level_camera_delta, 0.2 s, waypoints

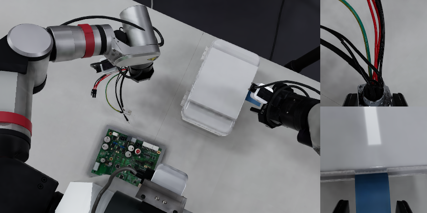R 286 1058 183, -45 82 36, 48 -11 87, 51. L -63 1066 287, -9 100 -2, -28 -1 96, 36. Camera 1166, 0 99 16, 100 0 0

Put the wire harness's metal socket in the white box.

R498500500502501506501 L500496501500500500464
